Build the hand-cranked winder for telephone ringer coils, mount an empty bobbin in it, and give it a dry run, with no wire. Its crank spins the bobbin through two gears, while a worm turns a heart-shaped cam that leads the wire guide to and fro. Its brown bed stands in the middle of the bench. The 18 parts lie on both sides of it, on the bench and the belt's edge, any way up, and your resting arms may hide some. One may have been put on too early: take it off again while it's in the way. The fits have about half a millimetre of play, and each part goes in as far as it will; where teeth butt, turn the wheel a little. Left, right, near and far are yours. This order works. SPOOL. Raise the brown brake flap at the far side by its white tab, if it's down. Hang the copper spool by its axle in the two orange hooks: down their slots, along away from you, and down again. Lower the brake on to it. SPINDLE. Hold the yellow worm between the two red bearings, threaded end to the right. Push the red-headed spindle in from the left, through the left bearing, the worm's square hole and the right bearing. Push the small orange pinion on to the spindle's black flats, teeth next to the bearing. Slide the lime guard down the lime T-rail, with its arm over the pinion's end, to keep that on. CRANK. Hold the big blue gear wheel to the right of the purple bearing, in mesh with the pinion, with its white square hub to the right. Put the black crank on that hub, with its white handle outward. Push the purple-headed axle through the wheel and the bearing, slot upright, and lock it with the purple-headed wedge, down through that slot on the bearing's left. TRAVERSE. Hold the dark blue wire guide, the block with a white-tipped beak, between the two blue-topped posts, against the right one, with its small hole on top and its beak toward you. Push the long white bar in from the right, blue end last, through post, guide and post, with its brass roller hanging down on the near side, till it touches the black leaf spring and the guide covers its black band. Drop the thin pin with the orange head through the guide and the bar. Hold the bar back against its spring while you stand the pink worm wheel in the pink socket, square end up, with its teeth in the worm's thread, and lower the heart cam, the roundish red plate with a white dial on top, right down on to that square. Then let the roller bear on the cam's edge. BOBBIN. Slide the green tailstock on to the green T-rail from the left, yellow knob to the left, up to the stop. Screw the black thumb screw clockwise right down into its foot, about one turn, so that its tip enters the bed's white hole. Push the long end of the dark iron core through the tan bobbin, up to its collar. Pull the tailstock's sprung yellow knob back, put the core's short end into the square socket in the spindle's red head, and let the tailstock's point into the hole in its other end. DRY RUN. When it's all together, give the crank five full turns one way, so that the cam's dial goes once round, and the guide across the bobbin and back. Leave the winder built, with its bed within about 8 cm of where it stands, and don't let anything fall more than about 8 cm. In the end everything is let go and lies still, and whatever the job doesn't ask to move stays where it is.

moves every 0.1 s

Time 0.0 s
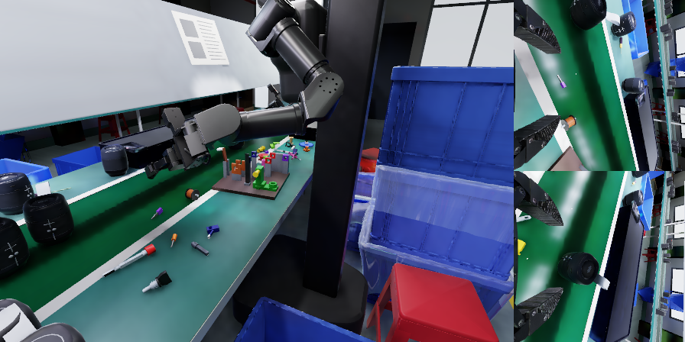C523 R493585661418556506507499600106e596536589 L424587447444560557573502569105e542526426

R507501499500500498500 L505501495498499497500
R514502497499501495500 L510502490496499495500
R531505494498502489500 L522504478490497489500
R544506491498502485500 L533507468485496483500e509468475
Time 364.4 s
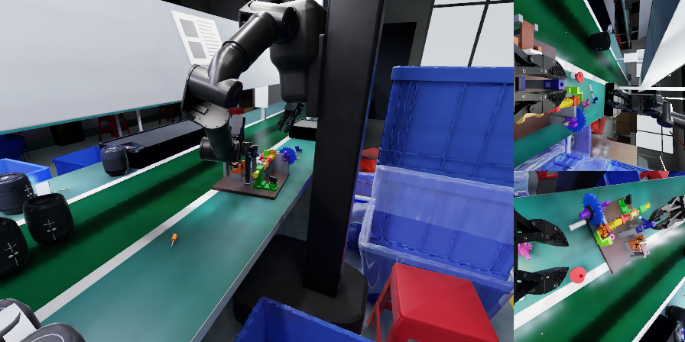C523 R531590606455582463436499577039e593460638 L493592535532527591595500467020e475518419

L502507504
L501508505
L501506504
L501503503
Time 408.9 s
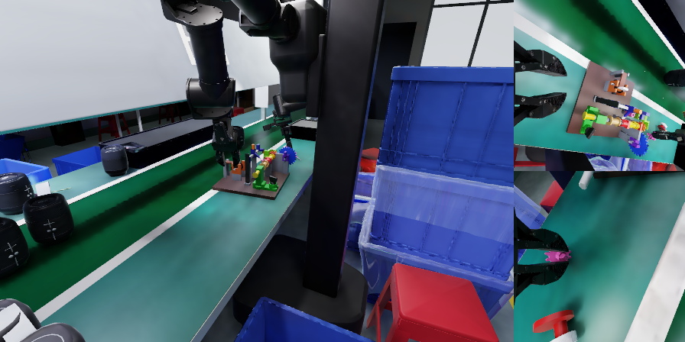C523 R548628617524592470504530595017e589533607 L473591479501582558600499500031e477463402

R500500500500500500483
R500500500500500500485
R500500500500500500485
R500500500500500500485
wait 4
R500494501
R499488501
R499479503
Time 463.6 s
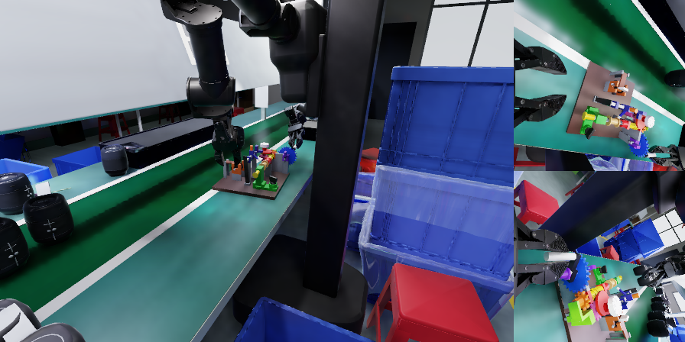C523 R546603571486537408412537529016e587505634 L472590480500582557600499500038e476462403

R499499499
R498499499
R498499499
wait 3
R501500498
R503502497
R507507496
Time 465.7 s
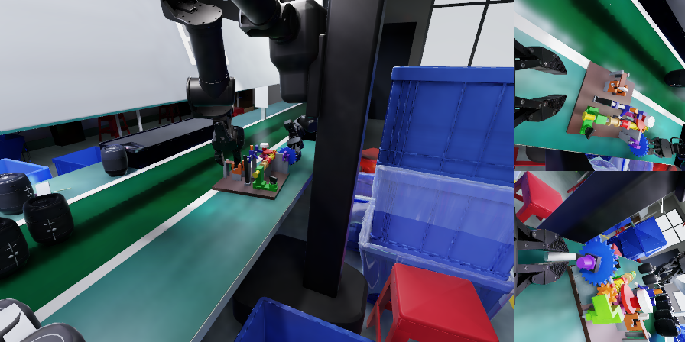C523 R545621570485537408412537529016e582524622 L472590480500582557600499500038e476462403

R484509506
R483505507
R481502508
R480499509
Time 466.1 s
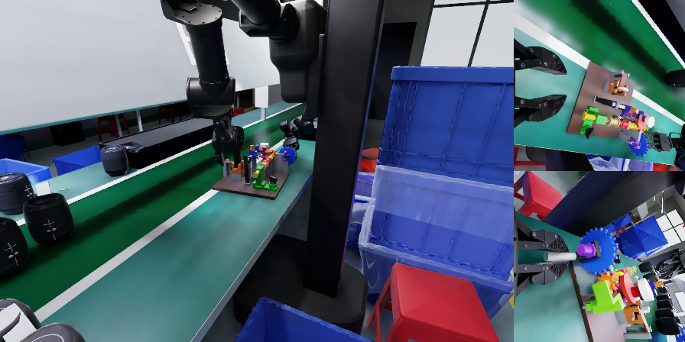C523 R539623572486537408412538528016e579526621 L472590480500582557600499500038e476462403

R479496509
R481492508
R482489507
R485486506
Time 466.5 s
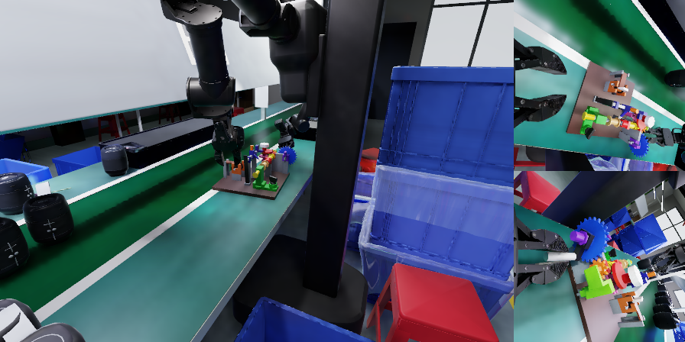C523 R533620575485537408412538529016e577524624 L472590480500582557600499500038e476462403

R488484505
R491483503
R494482502
R497481500
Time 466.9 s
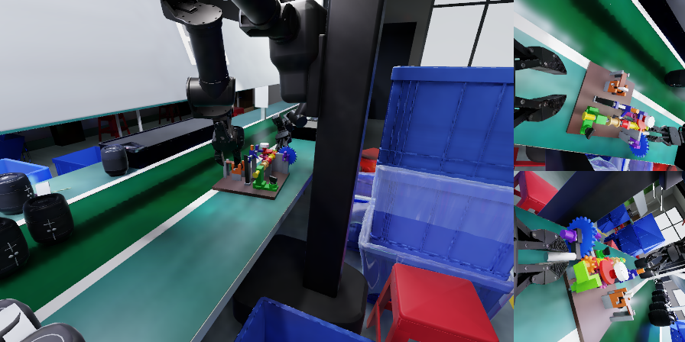C523 R529613576485537409412537530016e579519628 L472590480500582557600499500038e476462403

R500481499
R503482498
R506482497
R510484496
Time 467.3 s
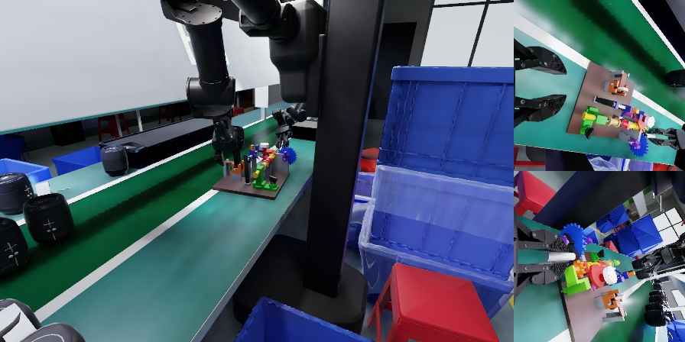C523 R529606576484537409412536530016e581512632 L472590480500582557600499500038e476462403

R513485495
R516488495
R518490494
R519493493
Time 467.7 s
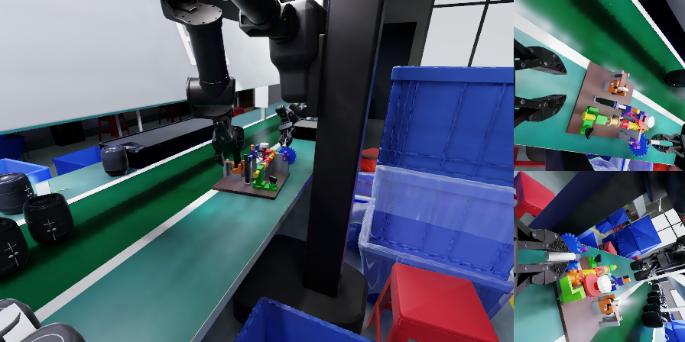C523 R534601574484537409412536530016e584506635 L472590480500582557600499500038e476462403

R521495493
R523499492
R523501492
R523505492
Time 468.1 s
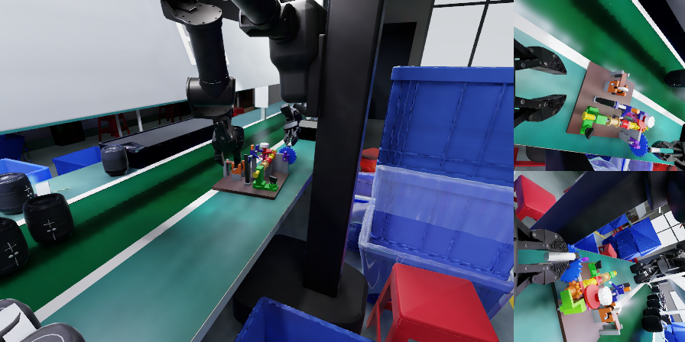C523 R541600572484537408411536529016e586504635 L472590480500582557600499500038e476462403

R522508492
R517511494
R514512495
R512514495
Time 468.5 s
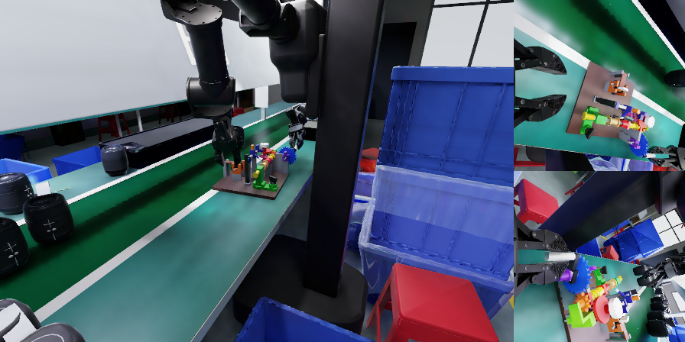C523 R547604570485537408412537529016e587507633 L472590480500582557600499500038e476462403

R511516496
R508517497
R506518498
R503518499
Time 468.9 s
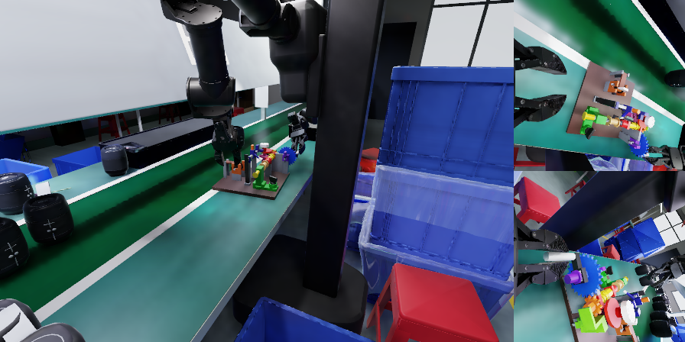C523 R550611569484537408412537530016e587513629 L472590480500582557600499500038e476462403

R501519500
R498518501
R496518502
R493516503
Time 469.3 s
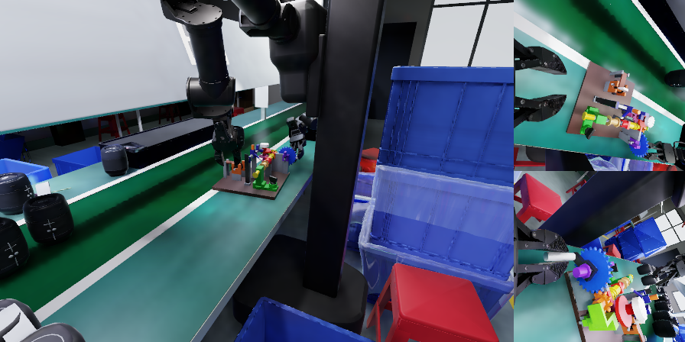C523 R548617569485537408412537530016e585520625 L472590480500582557600499500038e476462403

R491515504
R489513505
R487511506
R484508507
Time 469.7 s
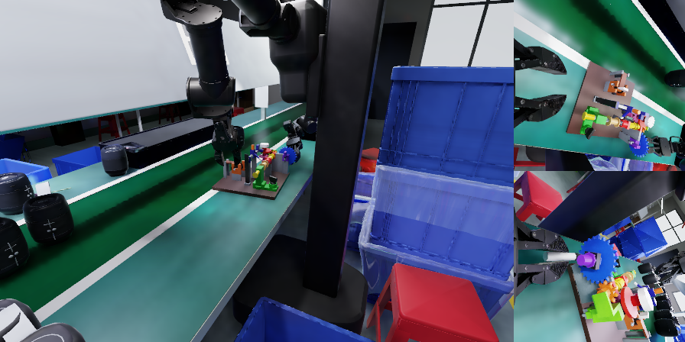C523 R544622570485536408412537529016e581525622 L472590480500582557600499500038e476462403

R482506508
R481502509
R480499509
R480496509
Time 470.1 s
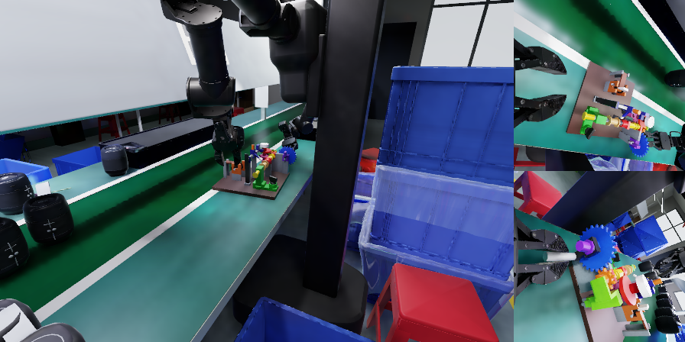C523 R538622572486537408412538529016e578526622 L472590480500582557600499500038e476462403

R480493509
R483489508
R485487507
R488485505
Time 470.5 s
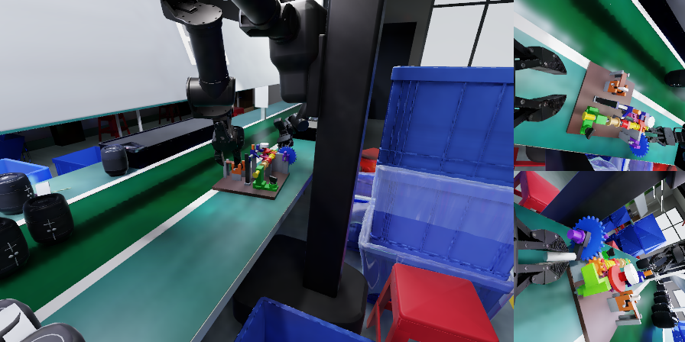C523 R531618575485537408412537529016e578523625 L472590480500582557600499500038e476462403

R491483504
R494482502
R496481501
R500481500
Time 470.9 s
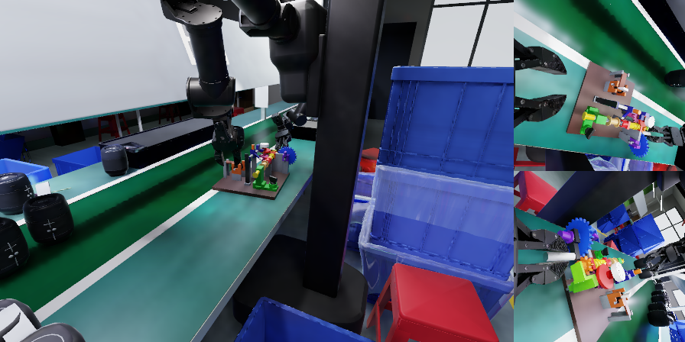C523 R529611576485537408412537530016e579517629 L472590480500582557600499500038e476462403

R503481499
R507484498
R509485497
R509490497
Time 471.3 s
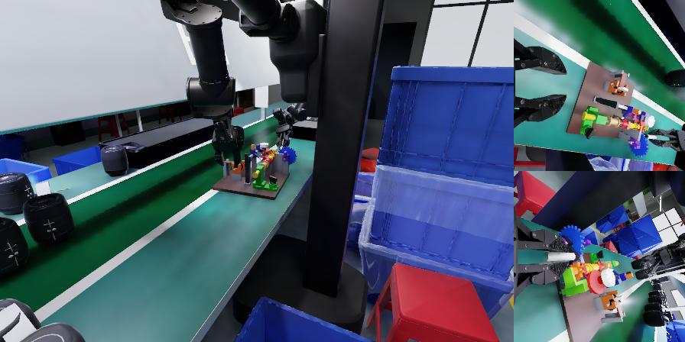C523 R530605575484537408412536530016e582511633 L472590480500582557600499500038e476462403

R509493497
R506497498
R505500499
R504501499
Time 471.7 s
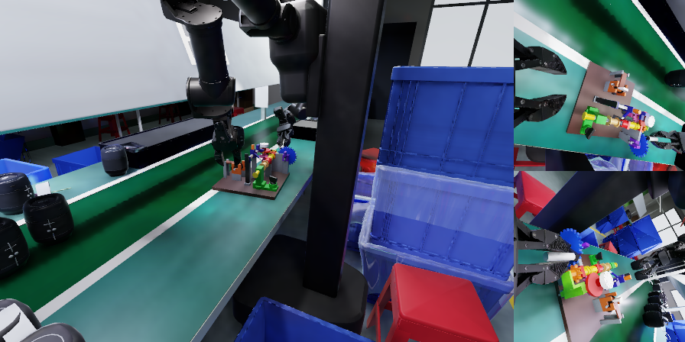C523 R531604575484537408412536530016e583510633 L472590480500582557600499500038e476462403

R504501499
R504501499
R504501499
R504501499
R504501499
R504501499
R504501499
R504501499
R504501499
R504501499
R504501499500500499517
R504501499500500499517
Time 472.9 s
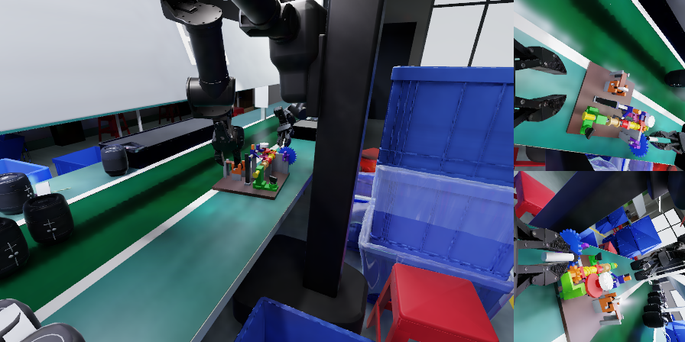C523 R531603574485537408412537529023e583510633 L472590480500582557600499500038e476462403

R503501500500500499513
R500501503500500499505
R500501503
R499501503
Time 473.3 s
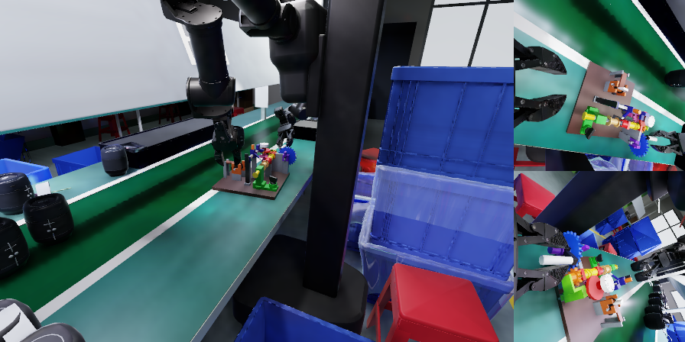C523 R532604574485536408412538529031e583510633 L472590480500582557600499500038e476462403

R499500502
hold
hold
hold
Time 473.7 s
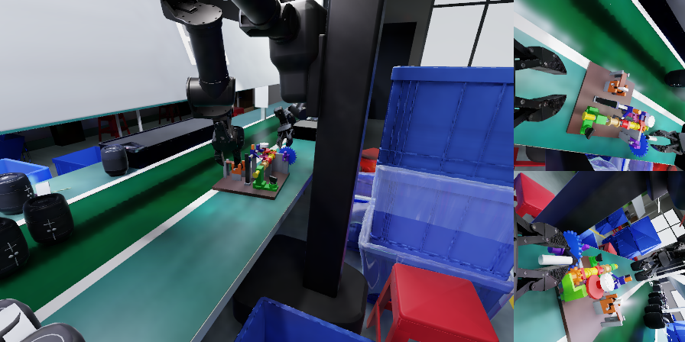C523 R532604574485536408412538529031e583510633 L472590480500582557600499500038e476462403

hold
hold
hold
R502500505 L501496505498502501461
R504500511 L503491510495503501461
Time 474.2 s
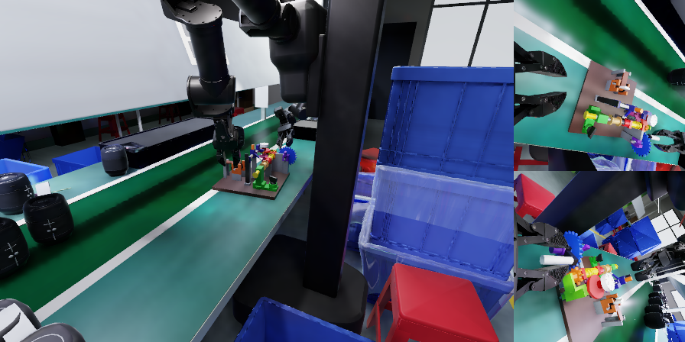C523 R532603576485536408412538529031e583510633 L473590480501584554600500499018e476462403

R508501524 L505486520493505502472
R511501534 L507484525491506502491
R510500536504503500500 L506488523494505502500
R508498533507504500500 L503493518497503502500
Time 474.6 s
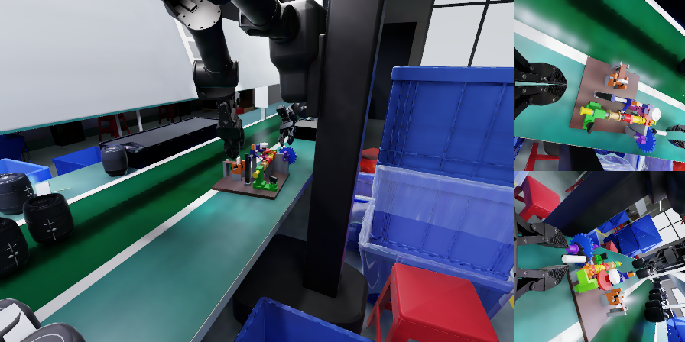C523 R536603589483539410413537532031e583506635 L476586486503590544600501492000e475465403

R504492527512507500500 L505498516495503501500
R498487519517511500500 L508497521494504502500
R498481515521513499500 L508496523496504502500
R498478514523514499500 L507496520497504501500
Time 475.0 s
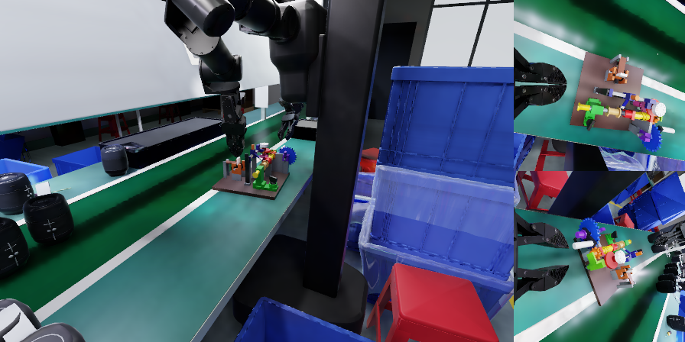C523 R533599600467562429421523557031e586484641 L480586492504594535599501488000e472478404

R500478510522513499500 L505497516497503502500
R501480508519512499500 L504497516498502502500
R501484505515510499500 L509498520496503501500
R501488504512507499500 L512498525494504502500
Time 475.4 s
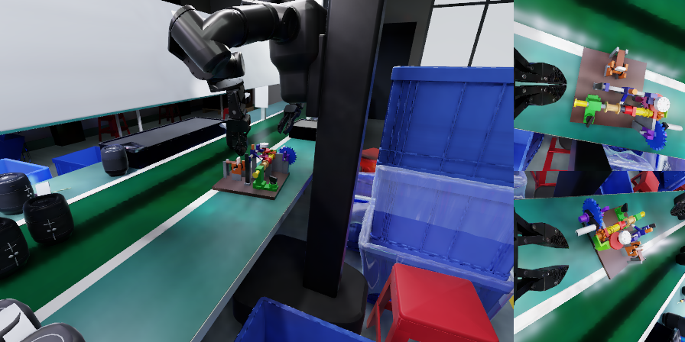C523 R531592605457579456433505574031e583462643 L484586497504596527599501484000e469497410

R501492501508504499500 L509496524497504502500
R500494500504503500500 L503497518499502501500
R500497499 L504500514497502502500e482523535
L510500518496503501500e472518545
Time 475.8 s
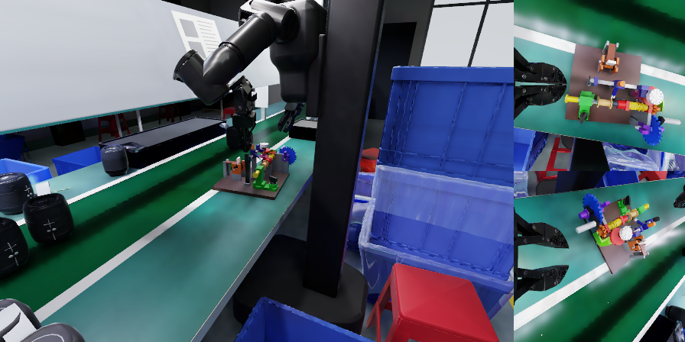C523 R531590606455581462436500577031e582457642 L488585504503597523598502480000e465515425

L511501520494504501500
L513501522493504501500
L511502515494503501500e471495542
L505502508496502501500e477488526
